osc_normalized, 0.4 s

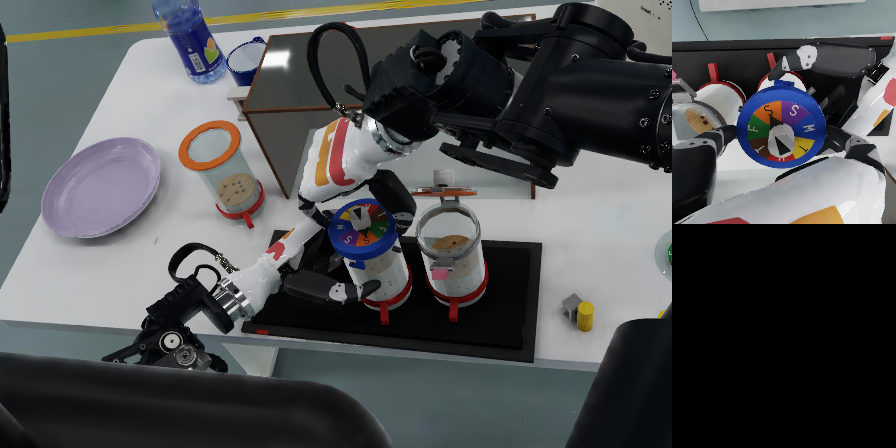R 384 -5 146, -1 0 -100, 4 100 0, 75, tips -7 83 204, -9 180 212, -16 119 145, -37 124 145, -55 128 144. L 383 -1 77, -2 -97 -24, 100 -2 0, 65, tips -16 102 185, -14 193 188, 1 134 131, 21 141 129, 39 150 128. Camera -16 -215 715, 54 32 -77, 21 -95 -25

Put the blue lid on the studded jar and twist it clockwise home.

[0.003, -0.001, -0.038, 0.000, 0.000, 0.000, 0.46, 0.000, 0.000, 0.000, 0.000, 0.000, 0.000, 0.000, 0.000, 0.000, 0.000, 0.000, 0.000, 0.000, 0.000, 0.000, 0.002, 0.002, 0.000, -0.002, 0.002, 0.003, 0.59, 0.000, 0.000, 0.000, 0.000, 0.000, 0.000, 0.000, 0.000, 0.000, 0.000, 0.000, 0.000, 0.000, 0.000, 0.000]
